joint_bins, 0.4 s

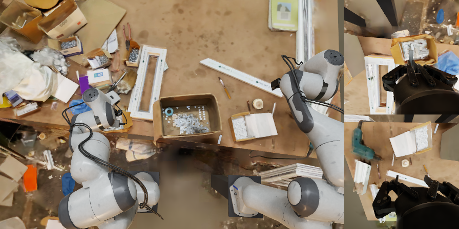R joints -9 -3 -1 -117 -1 115 -6, 529 -404 310, 0 0 -100, 8 100 0, 87. L joints 5 -7 19 -148 3 138 20, 390 482 149, -5 -1 -100, 1 100 -1, 11. Camera 174 135 1285, 20 1 -98, 4 -100 0

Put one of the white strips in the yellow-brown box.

128 128 128 128 128 128 128 255 129 145 129 129 118 141 121 0
